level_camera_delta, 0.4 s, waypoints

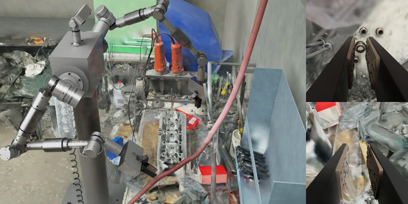R 1 1144 1128, 78 62 -6, -10 2 -99, 19. L 270 1240 1780, -2 100 0, -58 -1 81, 12. Camera 1301, 0 56 83, 100 0 0

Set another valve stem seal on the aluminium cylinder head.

R500500500500500500501 L449391408498518498494
